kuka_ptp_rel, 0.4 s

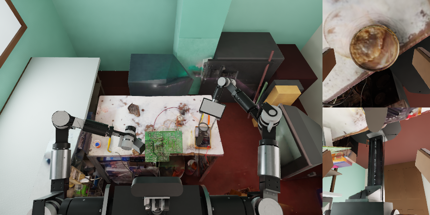R joints 9 75 -18 -41 140 113 54, 490 -308 171, -60 27 -75, -41 -91 -1, 74. L joints -20 86 18 -107 -105 69 -59, 383 138 35, 0 0 -100, -61 -79 0, 68. Camera -83 3 1212, 56 -3 -83, -1 -100 2

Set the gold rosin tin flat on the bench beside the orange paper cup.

R: GRIP(74.0)
L: PTP_REL {A1 2.48, A2 -0.03, A3 0.43, A4 -0.14, A5 2.73, A6 -0.09, A7 -0.91}
L: GRIP(68.4)
